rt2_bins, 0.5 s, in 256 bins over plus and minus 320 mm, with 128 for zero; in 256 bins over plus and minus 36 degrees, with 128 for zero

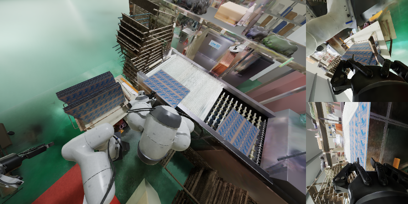R 355 -236 321, 47 -78 -42, -22 36 -91, 47. L 50 544 439, 51 -46 -72, 13 87 -47, 87. Camera -105 0 1104, 42 -22 -88, -25 -96 12

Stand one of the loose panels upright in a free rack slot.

0 134 114 118 123 134 114 119 150 138 128 128 128 128 0
